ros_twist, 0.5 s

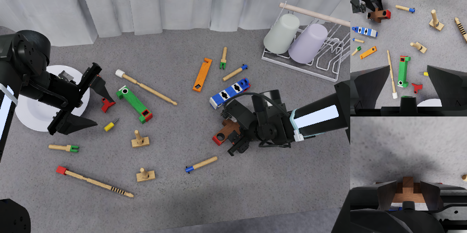R 341 -250 17, 31 15 -94, -43 90 0, 42. L 433 94 204, -12 -51 -85, -47 78 -40, 65. Camera 157 6 756, 36 -11 -92, -29 -96 1

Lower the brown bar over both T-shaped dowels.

right_twist: {linear: {x: 0.000, y: 0.000, z: 0.000}, angular: {x: 0.00, y: -0.01, z: -0.01}}
right_gripper: {position: 0.000}
left_twist: {linear: {x: 0.000, y: 0.000, z: 0.000}, angular: {x: 0.00, y: 0.00, z: 0.00}}
left_gripper: {position: 0.066}
